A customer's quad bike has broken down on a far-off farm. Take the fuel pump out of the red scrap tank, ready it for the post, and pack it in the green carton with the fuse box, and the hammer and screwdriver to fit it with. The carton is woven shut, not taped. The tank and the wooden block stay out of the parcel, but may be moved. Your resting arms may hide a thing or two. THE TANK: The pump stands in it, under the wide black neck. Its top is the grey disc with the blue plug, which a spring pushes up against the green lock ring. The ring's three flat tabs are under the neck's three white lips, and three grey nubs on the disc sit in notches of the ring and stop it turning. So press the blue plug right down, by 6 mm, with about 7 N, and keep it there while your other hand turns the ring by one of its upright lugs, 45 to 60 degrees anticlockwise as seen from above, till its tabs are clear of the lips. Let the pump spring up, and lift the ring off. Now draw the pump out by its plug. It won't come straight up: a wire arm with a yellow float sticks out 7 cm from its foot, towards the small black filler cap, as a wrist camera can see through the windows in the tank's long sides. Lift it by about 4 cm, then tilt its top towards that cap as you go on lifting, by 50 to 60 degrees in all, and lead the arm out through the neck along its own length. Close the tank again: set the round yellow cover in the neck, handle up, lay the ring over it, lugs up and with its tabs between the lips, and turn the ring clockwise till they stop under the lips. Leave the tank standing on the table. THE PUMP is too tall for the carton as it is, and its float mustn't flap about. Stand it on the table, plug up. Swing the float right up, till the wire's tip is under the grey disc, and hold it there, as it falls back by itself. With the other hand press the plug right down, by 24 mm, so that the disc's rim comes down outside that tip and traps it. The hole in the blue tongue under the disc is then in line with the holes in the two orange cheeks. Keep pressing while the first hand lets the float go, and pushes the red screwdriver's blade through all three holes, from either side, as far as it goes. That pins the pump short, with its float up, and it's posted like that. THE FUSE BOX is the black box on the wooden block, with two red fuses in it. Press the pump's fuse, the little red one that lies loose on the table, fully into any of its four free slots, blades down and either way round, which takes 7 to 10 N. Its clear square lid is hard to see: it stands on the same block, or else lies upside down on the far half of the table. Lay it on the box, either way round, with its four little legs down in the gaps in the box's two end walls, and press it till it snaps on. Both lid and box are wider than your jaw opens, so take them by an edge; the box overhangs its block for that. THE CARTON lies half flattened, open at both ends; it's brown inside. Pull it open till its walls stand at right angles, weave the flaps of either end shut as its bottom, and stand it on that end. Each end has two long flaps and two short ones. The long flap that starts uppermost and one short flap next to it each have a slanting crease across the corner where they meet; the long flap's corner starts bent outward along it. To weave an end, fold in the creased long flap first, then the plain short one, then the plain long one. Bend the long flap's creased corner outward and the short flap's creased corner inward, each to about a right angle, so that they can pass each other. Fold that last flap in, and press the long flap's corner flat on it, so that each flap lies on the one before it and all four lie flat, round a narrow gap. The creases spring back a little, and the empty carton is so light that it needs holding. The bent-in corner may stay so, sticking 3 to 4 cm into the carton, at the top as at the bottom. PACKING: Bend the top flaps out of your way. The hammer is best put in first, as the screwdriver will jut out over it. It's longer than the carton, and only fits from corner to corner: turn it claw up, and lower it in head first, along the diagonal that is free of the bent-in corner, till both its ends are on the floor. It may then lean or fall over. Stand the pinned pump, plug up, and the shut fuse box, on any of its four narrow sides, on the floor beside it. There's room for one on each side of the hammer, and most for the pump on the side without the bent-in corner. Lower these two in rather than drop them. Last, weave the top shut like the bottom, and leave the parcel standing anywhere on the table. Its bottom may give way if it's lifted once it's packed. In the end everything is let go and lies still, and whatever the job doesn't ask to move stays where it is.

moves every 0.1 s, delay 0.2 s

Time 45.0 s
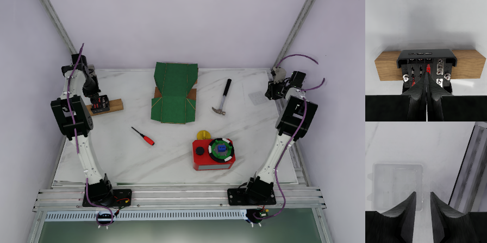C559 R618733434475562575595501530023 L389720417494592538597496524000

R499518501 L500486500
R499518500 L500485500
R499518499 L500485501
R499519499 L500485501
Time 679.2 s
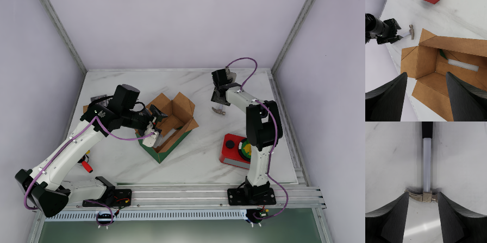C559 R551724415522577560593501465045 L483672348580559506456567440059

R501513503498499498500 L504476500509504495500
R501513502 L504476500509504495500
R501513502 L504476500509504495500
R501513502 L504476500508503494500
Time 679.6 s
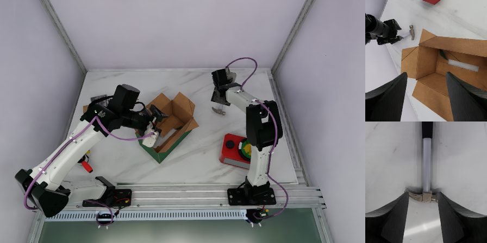C559 R551724415522577560594501465045 L483672348581559506455567440059

R501513502 L504476500508503494500
R501513502 L504476500508503495500
R501512502 L504477500508503495500
R501509501 L504477501508503495500
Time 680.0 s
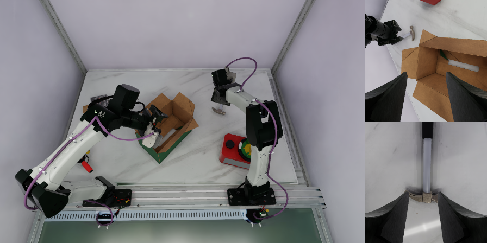C559 R551725415522577560594501465045 L483672348581559505455567441059

R501503501 L503478501508502495500
R500498502 L503478501507502495500
R501498502 L503478501507502495500
R501498501 L503478500507502495500
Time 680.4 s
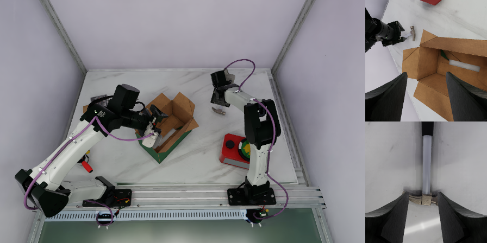C559 R551728415522578559594499466045 L483671348581559505455567441059

R501498501 L504478500507502495500
R503506504 L504478500507502495500
R505515507 L503478501507502495500
R507522509 L503478501508502495500
R509525508 L503478501508502495500
R508521506 L503478500507502495500
R505516505 L503478501507502495500
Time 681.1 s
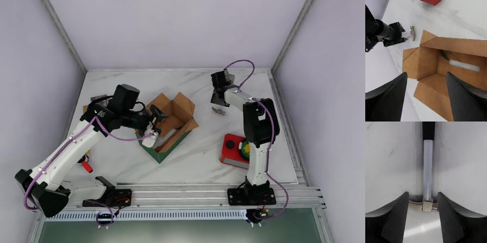C559 R551731417523577559594499466045 L483671348581559505455567442059

R502511504 L503478501507502495500
R501511503 L503478501507502495500
R501511501 L504478500507502495500
R501512500 L504478500507502495500
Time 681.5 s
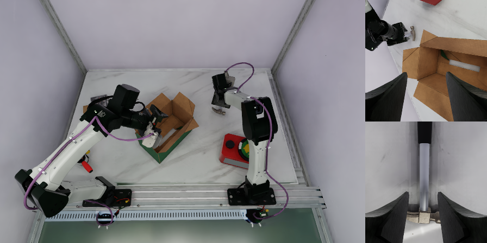C559 R553736419523577559594498465045 L483671348581559505455567442059

R501513499 L503480500507502495500
R501513499 L503483500506502496500
R501511498 L503484501506502496500
R501508498 L503485501506502496500
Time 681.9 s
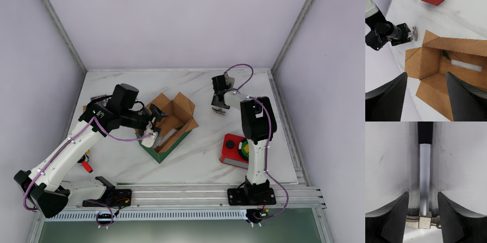C559 R553738419523577560594498465045 L484670348581558506456569443059

R501506498 L503485501505502496500
R501506497 L503485501505501496500
R501506497 L503485501505501497500
R501506497 L503485502505501497500
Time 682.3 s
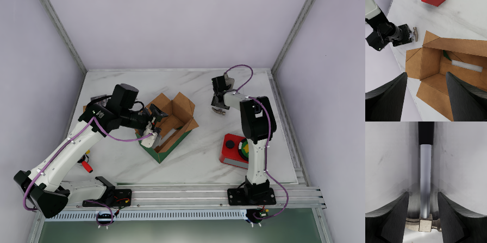C559 R553739420523576560594499465045 L484670348582557506455569443059

R501506497 L503485502506501497500
R501506497 L503486502505501497500
R501506496 L502487502505501497500
R500506496 L502487502505501497500
R500506496 L502487502505501497500
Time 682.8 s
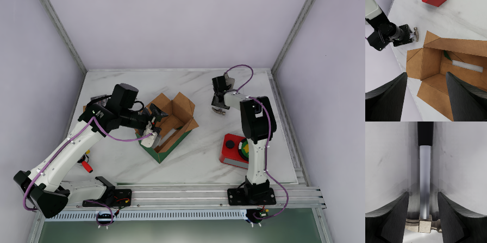C559 R553739420523576560594499465045 L484669348582557506456569443059

R500506495 L503487501505501497500
R500506495 L503487501505501497500
R500506495 L502488502505501497500
R500506495 L502488502505501497500
R500506495 L502488502505501497500
R500506495 L503488502505501497500
R500506495 L502488502505501497500
R500505495 L502489501504501497500
R500505495 L502491501503501498500
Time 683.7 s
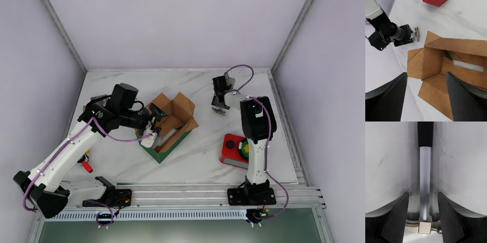C559 R553739420523576561594500465045 L484668348582557506456570444059

R500505495 L502492501503501498500
R500506495 L502492501503501498500
R500505495 L502493501
R500505495 L502493501
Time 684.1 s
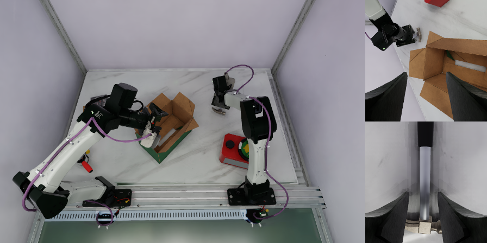C559 R553739420523576561594500465045 L484668348583556507456571445059

R500505495 L502493501
R500505495 L502493501
R499505495498500499460 L502493501
R500505495498500499460 L502494501
R500506494497500499467 L501495501
R499506494497500500487 L501497501
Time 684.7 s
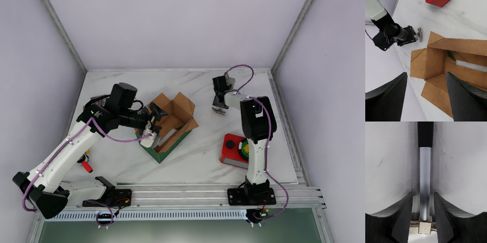C559 R554739421523576561594500465023 L484667348583555507456572446059

R499506494497500500487 L500498500
R499506494497500500487
R499506494497500500490
R499506494
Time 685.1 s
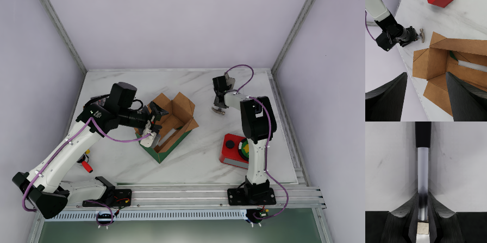C559 R554739421523576561594500465014 L484666348583555507457573447059

R499506494
R499506494
R499506494
R499505494
R500505494
R501505495
R501504496498500500514
R500504496
R500503497499500500516
R499502498499499500505
R499501499500499501518
R498500500500499501516
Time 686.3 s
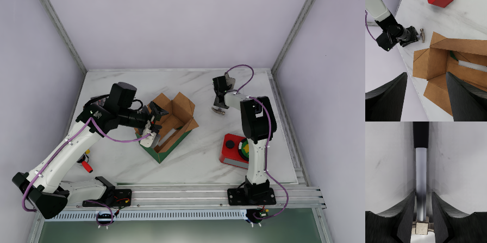C559 R554739420524575561593499464028 L484666348584555507457573447059

R497490498499499501512
R497479496498499501500
R495465488
R493451481498499501500
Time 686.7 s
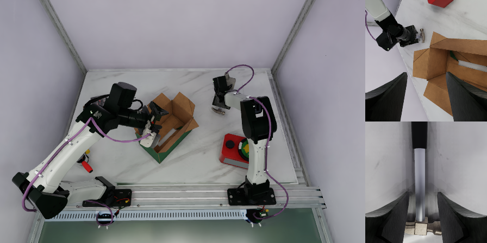C559 R555739421525575561593499464045 L484666348584555507457573447059

R493452485
R492454496504500502500
R493456509509501503500
R494459514511501503500
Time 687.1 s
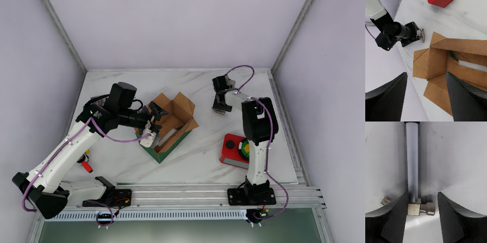C559 R555738412525582552594493466045 L484666348584555507457573447059

R494458516512501503500
R494458516512501503500
R494458516512501503500
R494458516512501503500
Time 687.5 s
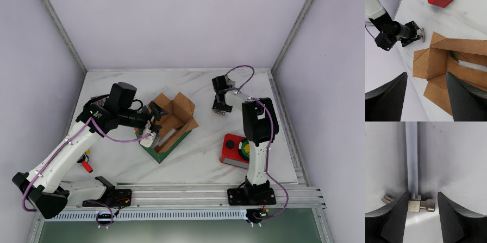C559 R554737411525582551594493466045 L484666348584555507457573447059

R494458516512501503500
R494458517512500502500
R495459517512500502500
R495464518512501502500
R496471517510501502500
R497474517509501502500
